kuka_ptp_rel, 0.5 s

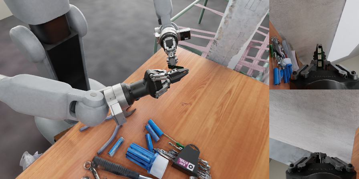R joints -51 73 -10 76 91 -18 -30, 548 92 189, 54 82 19, 34 0 -94, 10. L joints 31 -34 56 -78 -129 2 60, 501 110 171, 54 -82 20, -35 0 94, 16. Camera 654 -278 545, -39 49 -78, 78 62 0

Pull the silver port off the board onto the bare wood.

R: PTP_REL {A1 2.21, A2 -0.87, A3 -1.25, A4 -1.12, A5 2.18, A6 0.06, A7 -0.12}
R: GRIP(0.0)
L: GRIP(0.0)
